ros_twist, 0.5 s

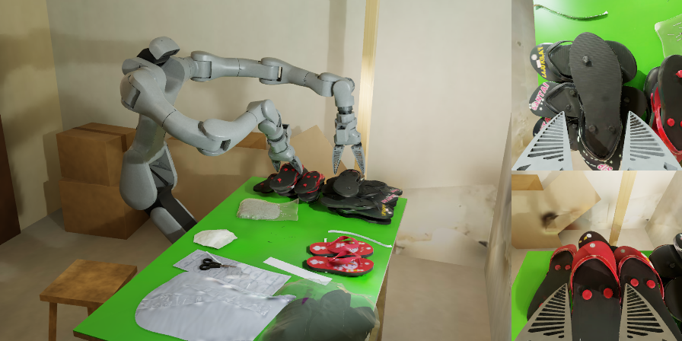R 405 285 120, 6 62 -79, 100 -6 2, 92. L 656 272 151, 13 0 -99, -99 3 -13, 103. Camera 965 -1667 859, -32 88 -34, 94 34 0

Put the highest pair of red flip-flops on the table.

right_twist: {linear: {x: 0.000, y: 0.001, z: -0.002}, angular: {x: 0.00, y: 0.00, z: 0.00}}
right_gripper: {position: 0.091}
left_twist: {linear: {x: 0.000, y: 0.000, z: 0.000}, angular: {x: 0.00, y: 0.00, z: 0.00}}
left_gripper: {position: 0.104}
